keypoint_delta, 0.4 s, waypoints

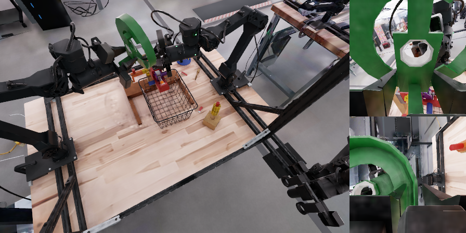R -105 432 486, -97 16 -17, 15 99 3, 20. L -151 388 467, 70 11 71, 65 32 -69, 44. Camera 774, 1 87 50, 100 -1 0

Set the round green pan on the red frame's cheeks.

R500501500502518501496479500 L500500500471486530528514469
